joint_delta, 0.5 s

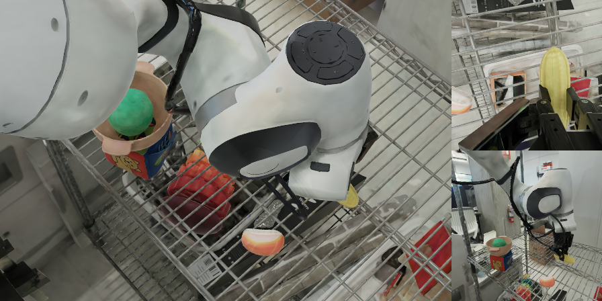R joints 11 54 -19 -87 30 150 76, 752 -70 68, 22 0 -98, 96 -15 22, 22. Camera 374 -280 842, 33 38 -86, 75 -66 0

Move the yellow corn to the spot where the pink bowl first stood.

R565617472693461414644478
